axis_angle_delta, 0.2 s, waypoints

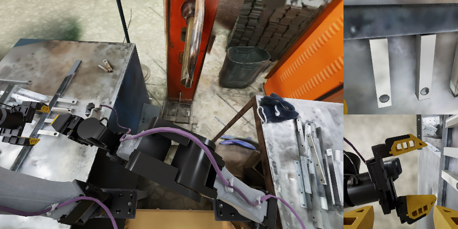R 225 375 105, 30 95 -3, -1 -3 -100, 47. L 240 494 62, 22 -2 -97, 97 -11 22, 92. Camera 48 7 539, 45 2 -89, 2 -100 -1

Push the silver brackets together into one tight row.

right rotation: 0.87 -0.43 0.22 0.1; gripper: 4.7
left position: 0.0 0.0 -0.9; rotation: 0.68 0.72 -0.14 0.2; gripper: 9.3
